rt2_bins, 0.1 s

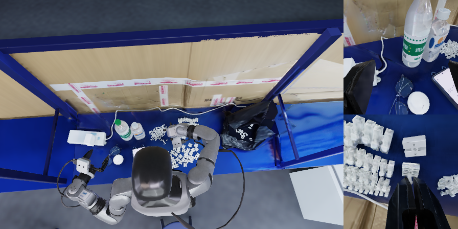R 309 -77 27, 36 -8 -93, -13 98 -14, 4. L 163 281 181, 89 -36 -29, -37 -93 4, 80. Camera -34 -40 1026, 40 -2 -91, -7 -100 0

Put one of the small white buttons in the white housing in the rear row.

0 128 128 128 128 128 128 255 128 128 128 128 128 128 0
